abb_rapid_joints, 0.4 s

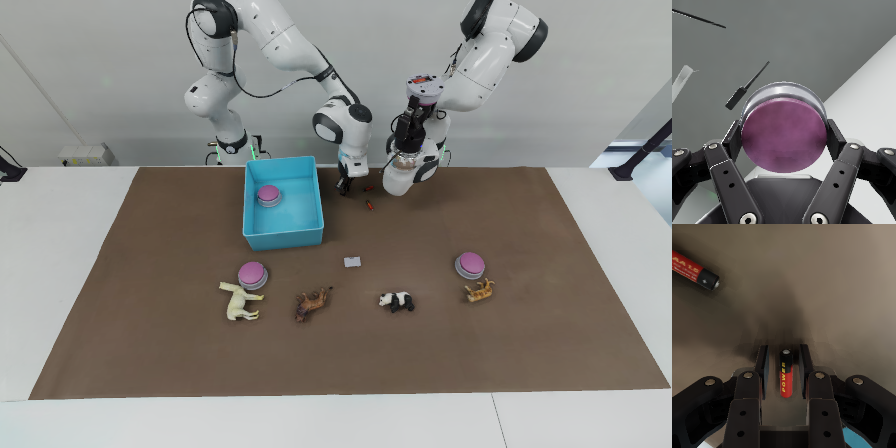R joints 60 14 -2 -126 0 135 2, 273 41 14, -4 -7 -100, 84 -54 0, 26. L joints 31 20 -59 -148 -144 26 103, 380 201 479, 2 3 100, -75 66 -1, 79. Camera 1052 -27 891, -58 3 -81, 2 100 2
T_ROB_R: MoveAbsJ [59.7,13.8,-2.1,-126.5,0.1,134.7,1.8], vmax, fine, tool0;
T_ROB_R: g_MoveTo 26.2;
T_ROB_L: MoveAbsJ [31.2,20.1,-59.4,-148.0,-143.9,25.9,103.3], vmax, fine, tool0;
T_ROB_L: g_MoveTo 79.2;

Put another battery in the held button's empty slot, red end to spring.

T_ROB_R: MoveAbsJ [59.3,13.5,-1.9,-126.8,0.4,134.8,1.3], vmax, fine, tool0;
T_ROB_R: g_MoveTo 26.4;
T_ROB_L: g_MoveTo 39.1;
